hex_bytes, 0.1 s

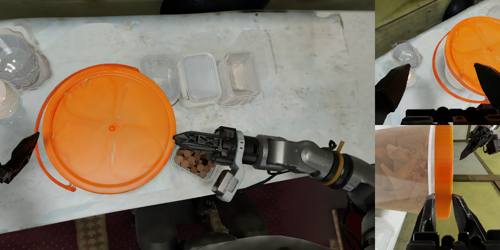R 93 502 69, -99 6 14, -6 -100 1, 22. L -151 425 72, 35 62 71, 90 -2 -43, 82. Camera 704, 21 96 18, 98 -21 0

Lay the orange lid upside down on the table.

7FE8027F88317F8809FFF800800800800800800000
